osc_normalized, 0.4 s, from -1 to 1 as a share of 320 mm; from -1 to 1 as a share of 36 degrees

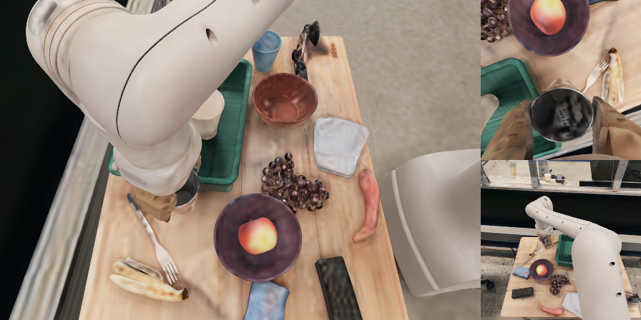R 708 29 182, 1 0 -100, 53 85 0, 70. Camera 628 215 623, -4 -46 -89, -100 9 0

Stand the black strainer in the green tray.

[0.033, -0.112, -0.020, 0.005, 0.003, -0.584, 0.18]
